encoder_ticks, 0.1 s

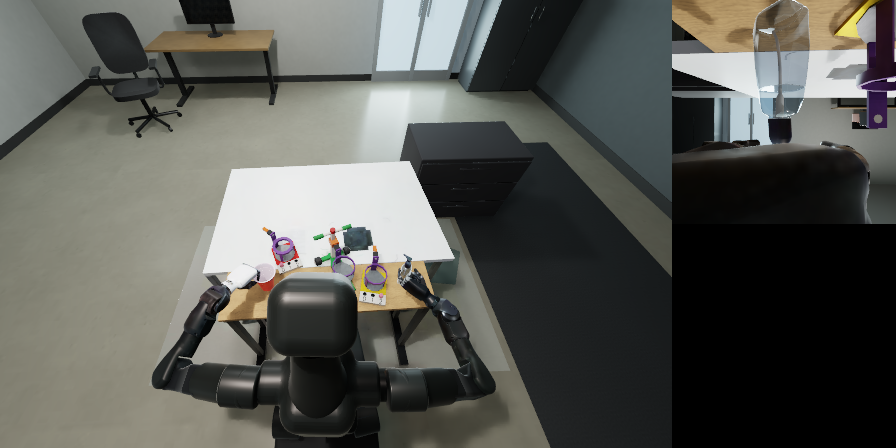R joints -13 -54 17 7 -123 9 -46, 464 -333 139, 94 1 -34, -1 100 0, 57, tips -55 85 167, -60 158 180, -50 91 113, -69 94 108, -86 95 101. L joints -14 58 -3 -20 27 -6 -32, 406 302 136, 18 -11 -98, 83 -51 21, 4, tips -4 123 149, -3 155 158, 16 107 102, 27 112 103, 43 113 105. Camera -95 -35 1141, 63 1 -78, 2 -100 0
1902,1431,2239,2122,653,2150,1521,57,-55,85,167,-60,158,180,-50,91,113,-69,94,108,-86,95,101,1893,2703,2013,1820,2359,1980,1682,4,-4,123,149,-3,155,158,16,107,102,27,112,103,43,113,105

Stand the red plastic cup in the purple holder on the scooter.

1902,1431,2239,2122,653,2150,1521,62,-55,85,167,-60,157,180,-50,91,113,-69,94,108,-86,95,101,1828,2688,1981,1789,2349,2003,1638,2,-4,123,149,-3,155,158,16,107,102,27,112,103,43,113,105
